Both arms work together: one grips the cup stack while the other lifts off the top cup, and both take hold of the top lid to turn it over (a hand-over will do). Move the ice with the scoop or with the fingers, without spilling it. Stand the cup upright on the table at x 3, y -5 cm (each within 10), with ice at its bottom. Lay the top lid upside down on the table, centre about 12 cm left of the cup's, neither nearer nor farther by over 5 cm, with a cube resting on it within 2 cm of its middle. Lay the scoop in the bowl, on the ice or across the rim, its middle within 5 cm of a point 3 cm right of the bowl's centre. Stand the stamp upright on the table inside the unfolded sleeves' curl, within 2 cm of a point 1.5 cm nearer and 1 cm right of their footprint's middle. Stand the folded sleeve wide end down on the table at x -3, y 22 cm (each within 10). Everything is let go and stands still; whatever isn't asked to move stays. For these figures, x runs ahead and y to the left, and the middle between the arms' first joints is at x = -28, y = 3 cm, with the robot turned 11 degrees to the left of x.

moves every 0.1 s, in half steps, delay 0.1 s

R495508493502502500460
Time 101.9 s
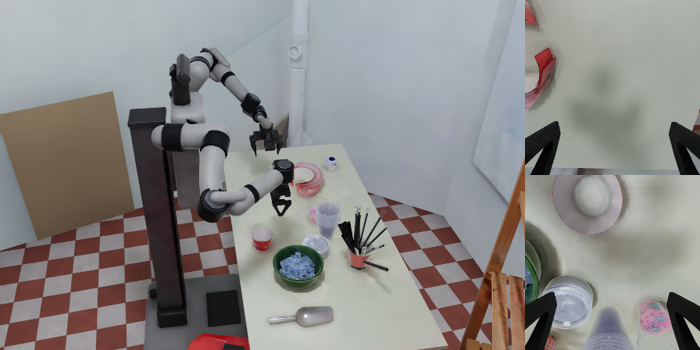C535 R516783608499600502486497599089e465726539 L504782698502600502401502484090e442695742

R490512486504502499460 L501502496
R490510486502502500460e494460487 L501502496
R488512488500500500472e498452488
R493510483500502498488
R491512480502504498500
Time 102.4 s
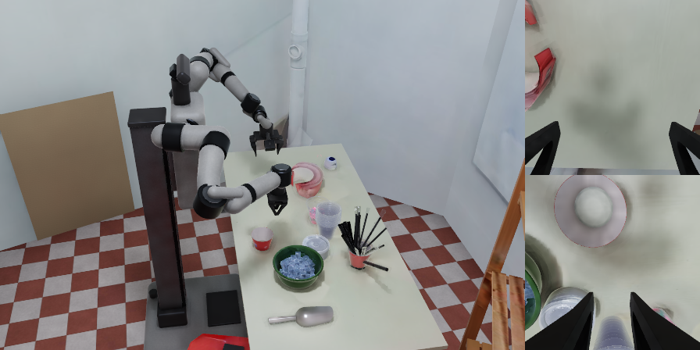C535 R513787605498600505489494599027e464720536 L504782698502600502401502484090e442695742

R483518481504504501500
R483518479
R488512484
R488512486500502500500e510434503
R488512488504504499500e513418508
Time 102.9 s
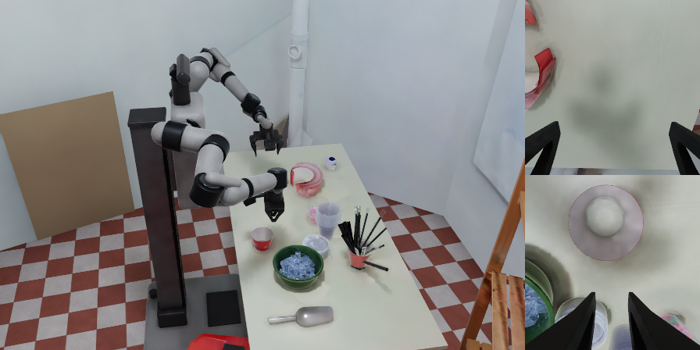C535 R510791601498600508493492599026e463708535 L504782698502600502401502484090e442695742

R495506477503502496500
R505504479503502494500e512434512
R487514482504502501500e510446512
R472522482502502502500
R476518484502502502500
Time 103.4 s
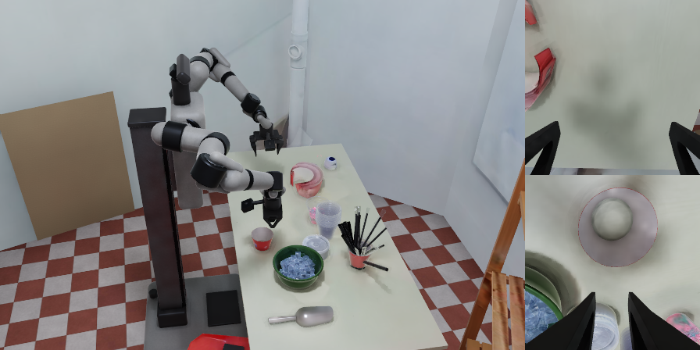C535 R509795596500599512497488599026e465694537 L504782698502600502401502484090e442695742

R492508487502502498500
R494508489
R492508489502502500500e492500499
R493506491e490504497
R501504494504500499500
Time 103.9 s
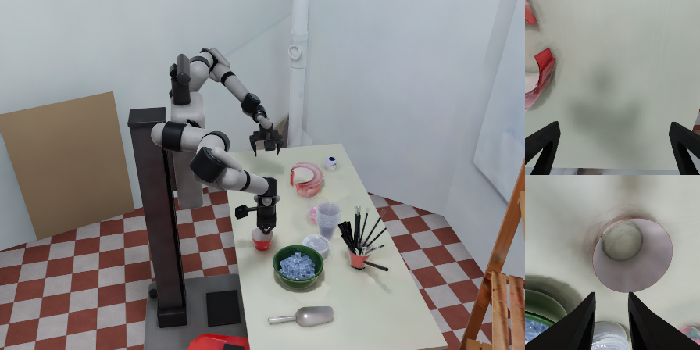C535 R504799592498599514500486599026e465690538 L504782698502600502401502484090e442695742

R503502496
R497506491502502498500
R495504493
R495504493e490502497
R497504495502500500500e488508496
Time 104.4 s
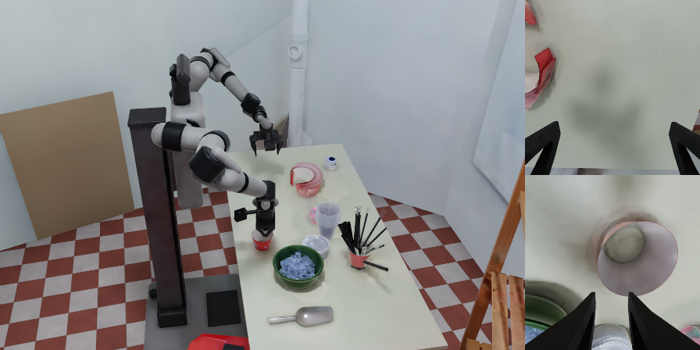C535 R503800591499599516500484599026e464690538 L504782698502600502401502484090e442695742

R504500499
R506496499
R500500498500502498500
R499502496
R497502495
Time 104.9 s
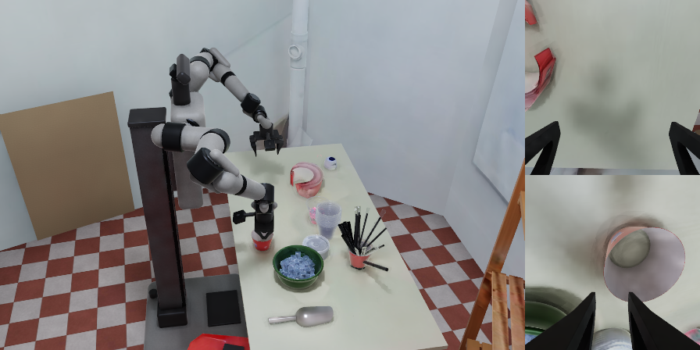C535 R502801590499598517502483598026e463691537 L504782698502600502401502484090e442695742

R497504495502500500500e490506497
R497504495e488508496
R504500499503500496500
R508496501
hold
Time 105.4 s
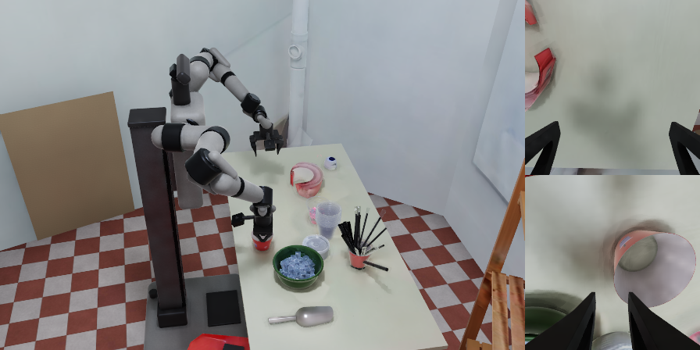C535 R502803588500598518503482598026e461691537 L504782698502600502401502484090e442695742

hold
R499498504
R499498504
hold
R497506504
R495514505
R493522507
R493524507
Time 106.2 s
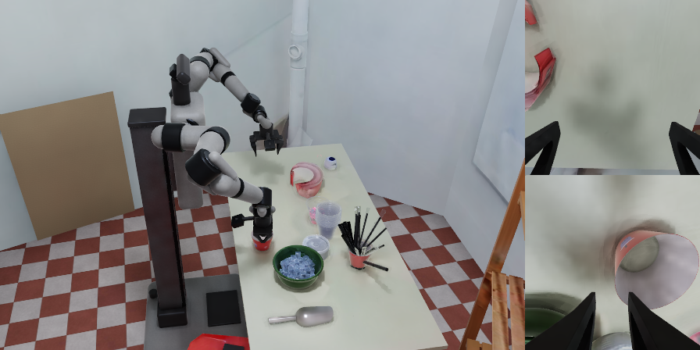C535 R501804588500598518502482598026e461692537 L504782698502600502401502484090e442695742

R495524505
R500516500
R500514502
R502516500
R502518500
